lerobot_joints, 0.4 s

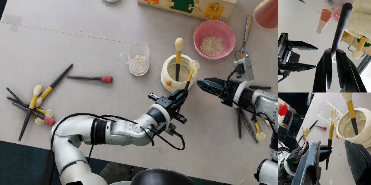R joints -66 -48 19 24 96 76 13, 344 -56 187, 27 87 -41, 45 -49 -75, 34. L joints -51 46 -63 -33 94 8 -51, 314 -14 147, 81 -51 -29, 34 81 -47, 7. Camera 91 54 908, 24 6 -97, 25 -97 0
{"right_j1.pos": -65.6, "right_j2.pos": -48.2, "right_j3.pos": 18.9, "right_j4.pos": 23.7, "right_j5.pos": 96.0, "right_j6.pos": 75.7, "right_j7.pos": 12.8, "right_grip.pos": 41, "left_j1.pos": -50.7, "left_j2.pos": 45.8, "left_j3.pos": -62.5, "left_j4.pos": -32.8, "left_j5.pos": 93.8, "left_j6.pos": 7.6, "left_j7.pos": -51.1, "left_grip.pos": 8}

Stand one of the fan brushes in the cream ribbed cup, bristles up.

{"right_j1.pos": -65.6, "right_j2.pos": -48.2, "right_j3.pos": 18.9, "right_j4.pos": 23.7, "right_j5.pos": 96.0, "right_j6.pos": 75.7, "right_j7.pos": 12.8, "right_grip.pos": 41, "left_j1.pos": -50.3, "left_j2.pos": 45.5, "left_j3.pos": -62.9, "left_j4.pos": -33.1, "left_j5.pos": 94.5, "left_j6.pos": 7.7, "left_j7.pos": -50.8, "left_grip.pos": 0}
